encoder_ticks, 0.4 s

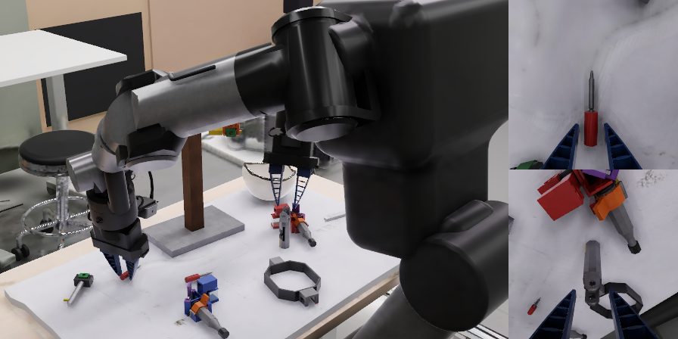R joints -62 -53 68 -79 -96 68 3, 355 -136 105, -17 33 -93, -86 -51 -2, 33. L joints -67 38 -88 -46 -76 -41 -36, 488 207 15, 19 -21 -96, -93 -36 -10, 24. Camera -554 884 768, 65 -65 -40, -71 -70 0
1346,1443,2821,1146,950,2821,2085,33,1282,2484,1049,1521,1184,1578,1642,24

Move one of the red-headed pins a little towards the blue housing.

1346,1443,2821,1146,950,2821,2085,33,1282,2482,1050,1526,1185,1577,1646,0
